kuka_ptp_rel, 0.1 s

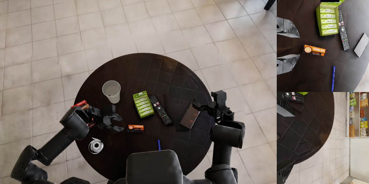R joints 4 -13 -22 -139 12 75 49, 479 -348 175, 78 20 -59, 24 -97 -2, 108. L joints -39 59 -51 -117 20 43 -56, 386 120 88, 2 -55 -83, -100 -6 2, 48. Camera 32 24 1210, 44 -2 -90, -9 -100 -2

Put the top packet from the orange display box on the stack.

L: PTP_REL {A1 3.32, A2 2.36, A3 4.12, A4 0.53, A5 0.88, A6 -0.41, A7 0.22}
L: GRIP(48.5)
